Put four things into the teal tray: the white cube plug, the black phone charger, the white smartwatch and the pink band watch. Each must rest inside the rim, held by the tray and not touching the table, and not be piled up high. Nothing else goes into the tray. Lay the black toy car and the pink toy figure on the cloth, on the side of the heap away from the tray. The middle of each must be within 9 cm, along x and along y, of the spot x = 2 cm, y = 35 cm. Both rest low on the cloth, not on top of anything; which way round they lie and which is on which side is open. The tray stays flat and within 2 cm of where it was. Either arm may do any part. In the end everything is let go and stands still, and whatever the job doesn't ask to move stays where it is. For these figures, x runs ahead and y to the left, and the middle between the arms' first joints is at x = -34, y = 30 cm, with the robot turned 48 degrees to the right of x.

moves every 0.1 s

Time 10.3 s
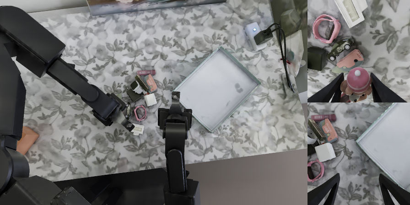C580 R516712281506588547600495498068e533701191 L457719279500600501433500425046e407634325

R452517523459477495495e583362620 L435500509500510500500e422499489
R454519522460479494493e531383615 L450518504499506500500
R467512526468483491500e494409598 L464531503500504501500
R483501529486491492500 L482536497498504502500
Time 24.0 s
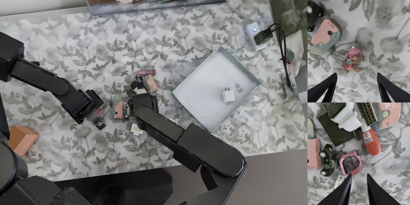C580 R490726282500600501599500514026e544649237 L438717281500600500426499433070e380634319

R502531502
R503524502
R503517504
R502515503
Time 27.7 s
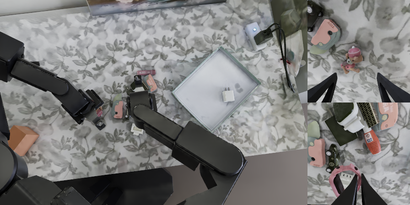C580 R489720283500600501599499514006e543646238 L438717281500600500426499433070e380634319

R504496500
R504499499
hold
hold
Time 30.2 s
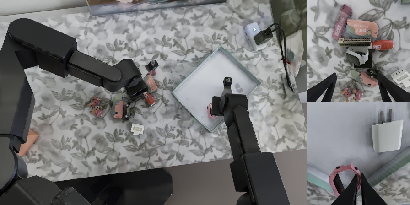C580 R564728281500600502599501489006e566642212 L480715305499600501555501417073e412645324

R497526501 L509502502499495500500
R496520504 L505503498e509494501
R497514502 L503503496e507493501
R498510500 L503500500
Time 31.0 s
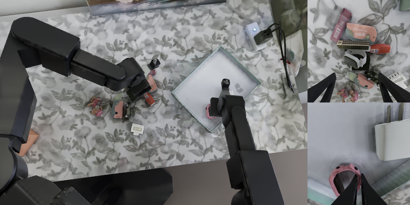C580 R564733282500600501599500489006e564645213 L481716304499600499558500418074e415644324

R497505501
R498504501
hold
Re500504498
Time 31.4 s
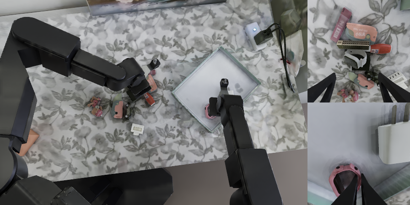C580 R564734282501600500600499490006e564646214 L481716304499600499558500418074e415644324

Re500504497
R497500501
R499498501
R500498501
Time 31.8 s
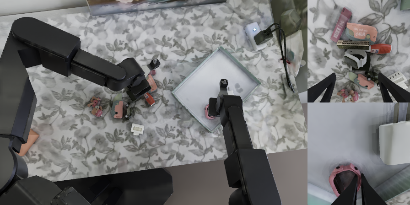C580 R563735282501600501600499490006e564647214 L481716304499600499558500418074e415644324

R500498501
hold
hold
hold
hold
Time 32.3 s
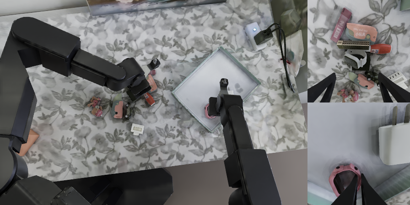C580 R563734282500600501599500490006e564647214 L481716304499600499558500418074e415644324

R500500499500500500520 L501509502500497500500
R500500499500500500520 L502517505500494500500
R501500499500500500514 L500526503500496500500
L497532498
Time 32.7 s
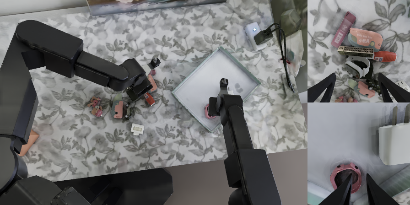C580 R563734282500600501599500490025e564647214 L482722306500600501561501421074e416647323

R500491499 L497526497
R499481500 L498520498
R500463500 L499515499
R508447500 L498514499
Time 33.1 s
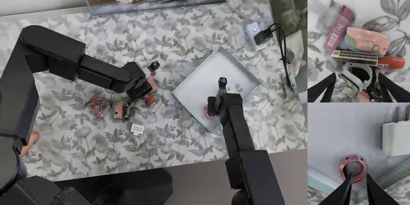C580 R561730282500600499600500491025e565644213 L482728306500600501562501421074e416651322

R523450490 L498509499
R532461481 L498505498
R534478474 L499503498
R531487476 L499503498
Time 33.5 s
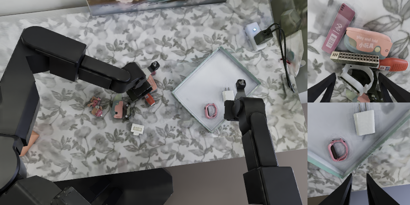C580 R573715275500600500600500491025e571635203 L482730306500600501562501421074e416652322

R520490485 L499503498
R515490491 L499503498
R508493496 L498503498
R506495498 L500501499
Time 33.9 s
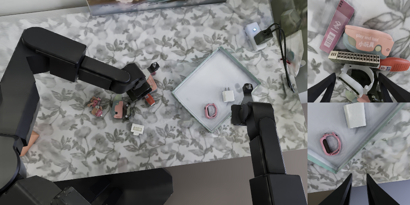C580 R576713272500600500600500491025e573633199 L482731306499600500562501421074e416653322

R504496498
R504496498
R504496499
R504496499
R504497499
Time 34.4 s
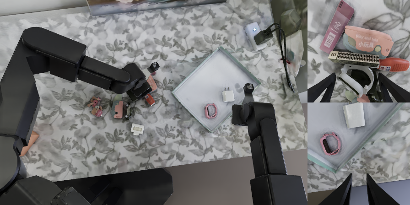C580 R577712271500600501600500491025e573633199 L482730306499600500562501421074e416653321

R503498499
hold
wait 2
L500500500499500500494
L500500500499500500494
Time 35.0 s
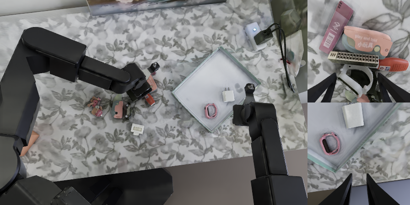C580 R577712271500600501600500490025e573633198 L482730306500600500561500421070e416653321

L499500501500499501488
L499500500500499501488
L500500500500500500488
L500500500500500500488
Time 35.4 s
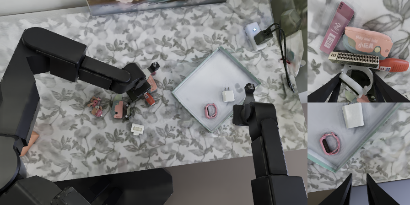C580 R577712271500600501600500490025e573633198 L482730306500600500562500422054e416653321

L499500500500500500488
L499500500500500500488
L499500500500500500488
L499500500500500500494
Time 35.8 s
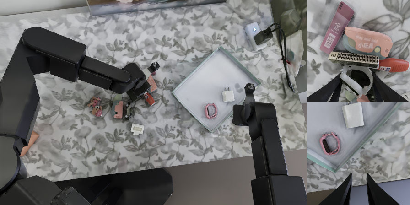C580 R577712271500600501600500490025e573633198 L482730306500600500562500422050e416653321

L499500500500500500494
L498489499500500500494
L497479498500500500504
L499465499
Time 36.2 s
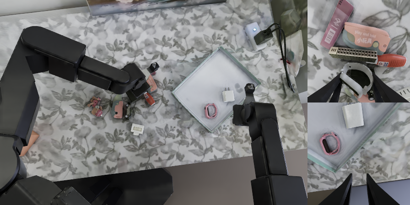C580 R577712271500600501600500490025e573633198 L481727305498600500562501422050e416651322

L501456502
L501464502
L501475500
L499488499
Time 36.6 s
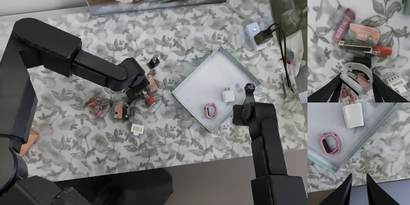C580 R577712271500600501600500490025e573633198 L482716305499600500562501421050e415644324

L500492502
L500495502
L500495502
L500495502
L500495502
L500496501
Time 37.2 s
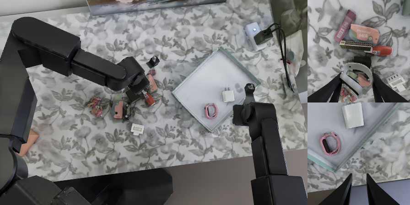C580 R577712271500600501600500490025e573633198 L482715305499600500562501421050e415644324

L500498500
hold
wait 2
L512500502502500498500
L524500503504500495500
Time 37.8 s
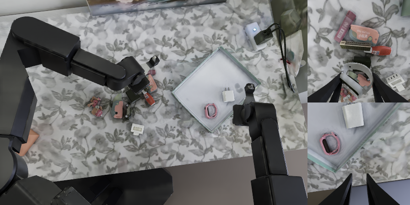C580 R577712271500600501600500490025e573633198 L483714306501600501562500422050e416644323

L547500505507501490500
L562501506510502488500
L567503506510501487500
L566505506510500487500
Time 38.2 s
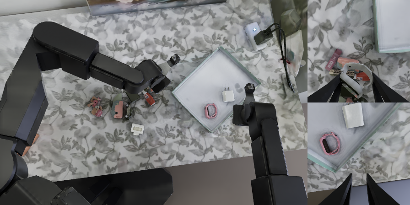C580 R577712271500600501600500490025e573633198 L507712309520597515560500420050e430647321

L565507507510499488500
L565508506509500488500
L566507506510500488500e540527478
L563508508510499488500e539527475
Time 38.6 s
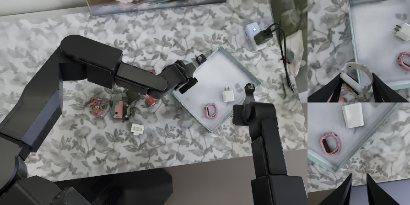C580 R577712271500600501600500490025e573633198 L534711312541586530558500419050e445654314

L562513505507498488500
L561513507509498489500
L546527508507498492500
L529545505504498496500
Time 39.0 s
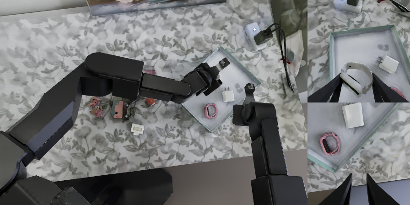C580 R577712271500600501600500490025e573633198 L558714313556574537557498418050e459661304

L507552505502497501500
L495547505500497504500
L498528502e502517488
L501520498e503515489
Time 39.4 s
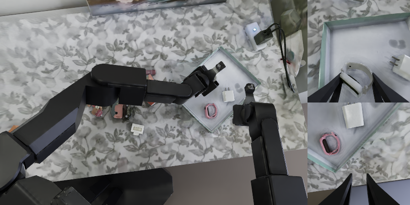C580 R577712271500600501600500490025e573633198 L558727316554574540559500419050e461668299

L502513494
L500512493
L500507495
L500506495
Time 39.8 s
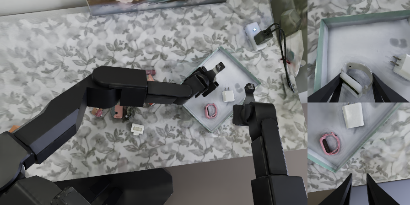C580 R577712271500600501600500490025e573633198 L558729316554575539559500419050e461669298

L501506494
L501506494
L501505495
L500503497
hold
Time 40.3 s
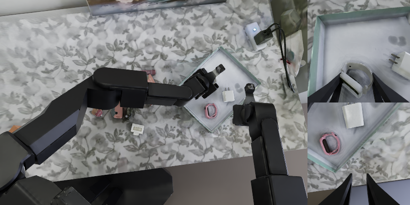C580 R577712271500600501600500490025e573633198 L558730314554575539559500419050e462670297

L500501500501500500520
L500501500501500500520
L500501499500500500513
hold
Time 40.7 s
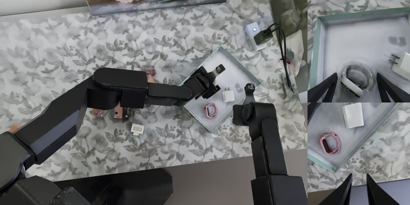C580 R577712271500600501600500490025e573633198 L559730314554575539559500419069e462670297

hold
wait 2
L500488500
L500475500
L501467499502512503500
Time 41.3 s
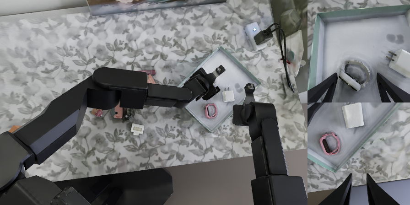C580 R577712271500600501600500490025e573633198 L558728311553577536557500418069e461668299

L501463504506522505500
L489469511509525508500
L481480505508527510500
L467489495508528510495
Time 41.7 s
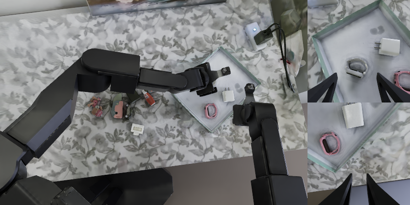C580 R577712271500600501600500490025e573633198 L554719311555581522521512403068e455657308

L457492490508528510495e462483526
L449495485507529511493e458484524
L449496483505528511500
L450493482507530510494
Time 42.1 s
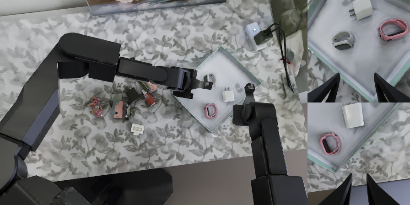C580 R577712271500600501600500490025e573633198 L535720303547588507476520405059e441651317

L451491484507530509500
L448494485507529510494
L447497485507528511500e474482510
L448497483506528511495e477484508
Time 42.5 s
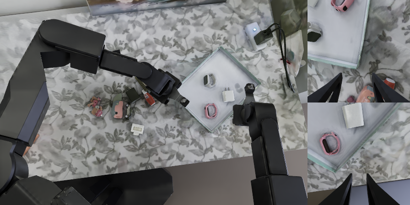C580 R577712271500600501600500490025e573633198 L515719296533594497435520426051e432642321

L450496483506528510500
L450494485507529510494
L450494484506528510495
L449496483506528511494
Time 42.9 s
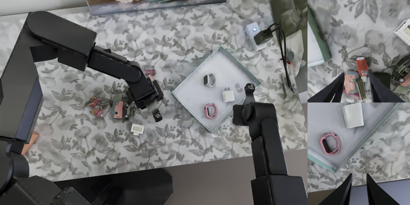C580 R577712271500600501600500490025e573633198 L497719290518598495411514457044e428637323

L448497482506528511500e489491503
L455496485505525509500e490495502
L462497486503521507500
L472498491503514505500
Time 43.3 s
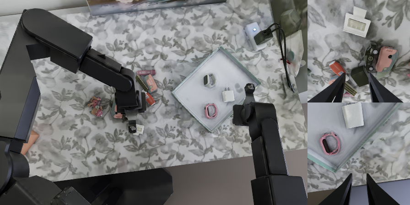C580 R577712271500600501600500490025e573633198 L479719283502600498400502495040e426635324

L480497494502509503500
L489496500502505501500
L494496503
L496497504
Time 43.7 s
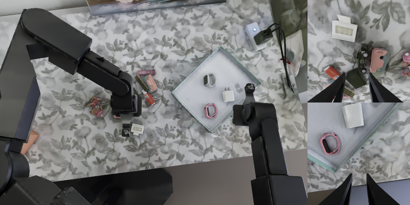C580 R577712271500600501600500490025e573633198 L476719281500600499400500501040e426634324

L497497505
L497497505
L497497505
L498498503
L498499501
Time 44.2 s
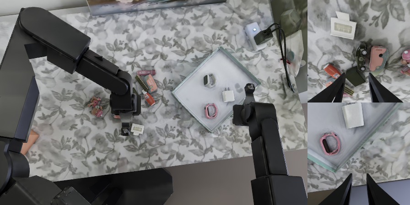C580 R577712271500600501600500490025e573633198 L475718282500600500400500501040e425634324

hold
hold
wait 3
L499509500
L499518499
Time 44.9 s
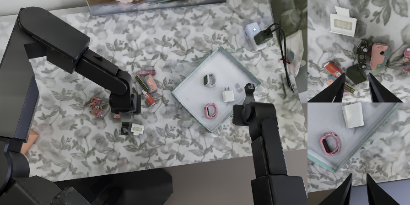C580 R577712271500600501600500490025e573633198 L475719283502600502400502503040e425634324

L497527496
L497533496498498502500
L499528498498498502500
L501521498
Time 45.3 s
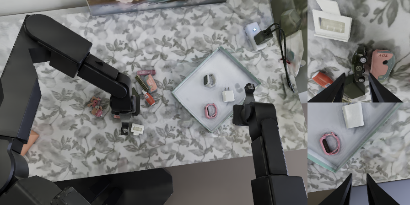C580 R577712271500600501600500490025e573633198 L474729283501600501400501501040e425641323

L502516497
L502515496
L501511495
L501507495
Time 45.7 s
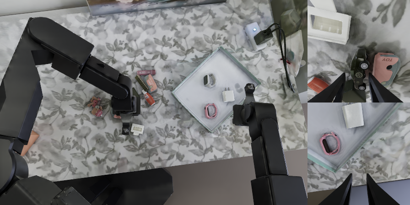C580 R577712271500600501600500490025e573633198 L474732283501600501400501501040e425643323

L502504495
L502504496
L502504495
L500503496
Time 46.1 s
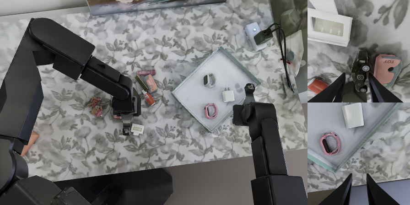C580 R577712271500600501600500490025e573633198 L474733283500600501400500501040e426644323

L500502498
hold
hold
hold
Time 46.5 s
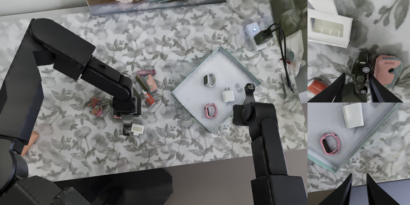C580 R577712271500600501600500490025e573633198 L474733283500600501400500501040e426644322

L500500499500500500494
L500500500500500500494
L500500499500500500488
L500500500500500500488
